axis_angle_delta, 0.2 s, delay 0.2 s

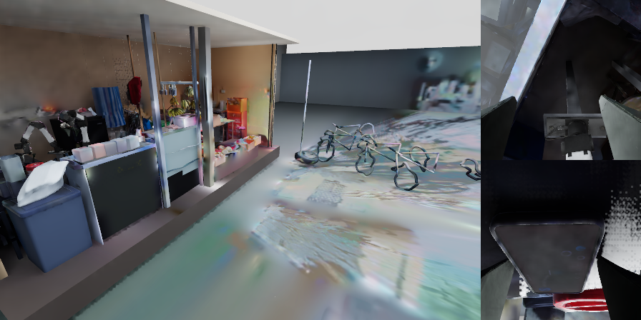R 207 -425 235, 13 6 -99, -61 79 -4, 87. L 268 256 574, 45 1 -89, -1 -100 -2, 87. Camera 2800 2283 1245, -94 -4 -35, -4 100 0

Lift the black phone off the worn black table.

right position: -0.4 0.5 -0.1; rotation: -0.40 0.30 0.87 1.6; gripper: 6.3
